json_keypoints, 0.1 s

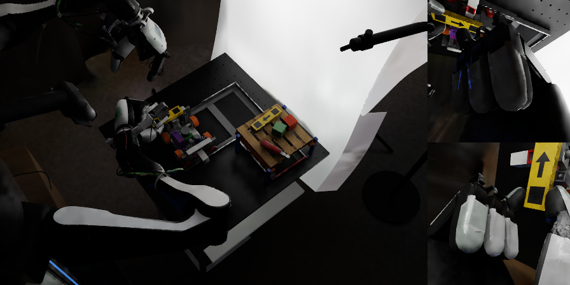R 350 96 79, 49 -3 -87, -8 -100 -1, 24, tips 37 96 70, 38 47 74, 23 74 6, 39 72 -7, 54 70 -20. L 369 200 195, -69 -48 -54, 72 -39 -57, 86, tips 30 -129 77, 33 -18 81, 19 -74 13, 34 -73 0, 48 -73 -14. Camera 27 -540 1142, 33 39 -86, 76 -65 0
{"right": {"points": [291.5, 98.9, 183.9, 351.7, 117.3, 79.5, 348.2, 74.0, 78.9], "thumb": [36.6, 95.7, 69.6], "index": [37.6, 46.7, 74.3], "middle": [23.1, 74.3, 5.9], "ring": [38.7, 72.3, -6.8], "little": [54.2, 70.4, -19.5]}, "left": {"points": [451.7, 257.2, 260.0, 407.5, 178.8, 164.5, 330.6, 220.5, 225.2], "thumb": [30.2, -129.5, 76.6], "index": [32.7, -17.5, 81.4], "middle": [19.3, -73.6, 13.4], "ring": [34.1, -73.3, -0.5], "little": [48.4, -72.9, -14.4]}}

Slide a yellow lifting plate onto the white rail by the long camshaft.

{"right": {"points": [302.3, 97.5, 184.5, 362.8, 103.5, 80.5, 360.9, 83.6, 80.2], "thumb": [36.7, 95.7, 69.5], "index": [37.6, 46.6, 74.4]}, "left": {"points": [452.0, 257.2, 260.1, 409.7, 178.0, 162.8, 328.9, 221.7, 226.7], "thumb": [30.3, -129.3, 76.6], "index": [32.7, -17.9, 81.4], "ring": [34.0, -73.3, -0.6]}}
